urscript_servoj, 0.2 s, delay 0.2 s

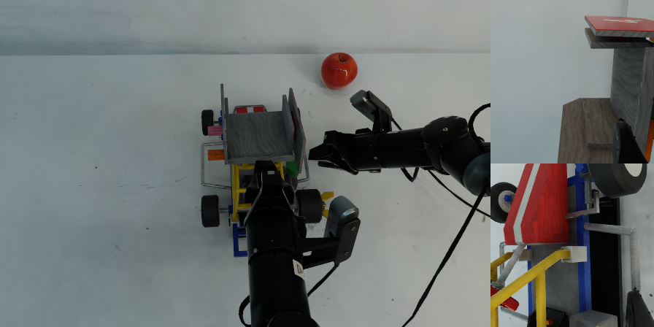R joints 4 123 -87 63 46 -32, 489 -115 82, 34 67 -66, 3 -71 -70, 21. L joints -65 104 -72 88 65 -27, 355 -5 238, 97 5 -25, -25 -1 -97, 26. Camera 97 23 684, 53 0 -85, -1 -100 0
servoj([0.0708, 2.1454, -1.5158, 1.0975, 0.8057, -0.5504]) # right
rq_move(202) # right
servoj([-1.1366, 1.8101, -1.2516, 1.5416, 1.1297, -0.4694]) # left
rq_move(189) # left

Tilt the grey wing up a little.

servoj([0.0757, 2.1445, -1.5152, 1.1164, 0.8029, -0.5615]) # right
rq_move(201) # right
servoj([-1.1274, 1.8211, -1.2459, 1.5449, 1.1206, -0.4791]) # left
